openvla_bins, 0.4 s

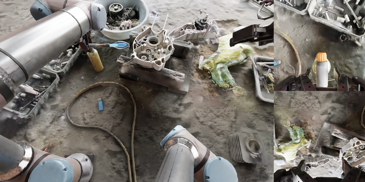R 335 -151 412, -3 -7 100, -100 2 -3, 88. L -254 -241 711, 0 43 90, -2 -90 43, 56. Camera 744, 1 -42 -91

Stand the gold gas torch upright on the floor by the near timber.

128 128 128 128 128 128 255 128 129 128 128 128 128 164
